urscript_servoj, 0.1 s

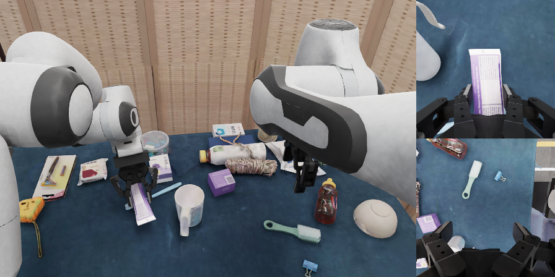R joints 1 -40 1 -153 1 114 44, 335 -241 316, 0 0 -100, -100 -3 0, 85. L joints -9 30 0 -114 -14 117 118, 480 129 61, -45 -14 -88, -29 96 -1, 41. Camera -152 -30 850, 75 -4 -66, -5 -100 1
servoj([0.0103, -0.6933, 0.0163, -2.6726, 0.0093, 1.9815, 0.7763]) # right
rq_move(0) # right
servoj([-0.1558, 0.5200, -0.0015, -1.9820, -0.2387, 2.0392, 2.0673]) # left
rq_move(132) # left

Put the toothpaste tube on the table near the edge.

servoj([-0.1518, 0.3531, 0.0194, -2.2153, -0.2401, 2.0857, 2.0349]) # left
rq_move(251) # left
